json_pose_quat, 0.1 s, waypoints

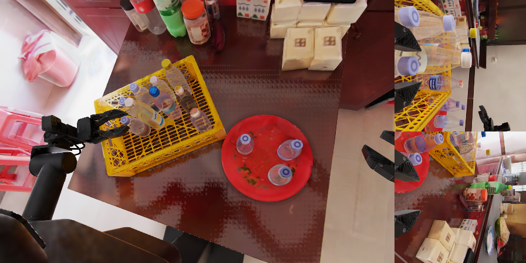R 349 -442 244, 59 71 -39, 77 -64 0, 46. L 295 252 164, 48 -87 -12, -88 -48 0, 47. Camera 195 -181 731, 19 27 -94, 25 -94 -22
{"right": {"position": [0.349, -0.442, 0.244], "rotation": [0.234, -0.755, -0.355, -0.498], "gripper": 0.046}, "left": {"position": [0.295, 0.252, 0.164], "rotation": [0.338, 0.645, -0.379, 0.570], "gripper": 0.047}}

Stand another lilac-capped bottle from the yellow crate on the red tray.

{"right": {"rotation": [0.233, -0.753, -0.355, -0.503]}, "left": {"position": [0.296, 0.252, 0.165], "rotation": [0.338, 0.645, -0.381, 0.571], "gripper": 0.000}}
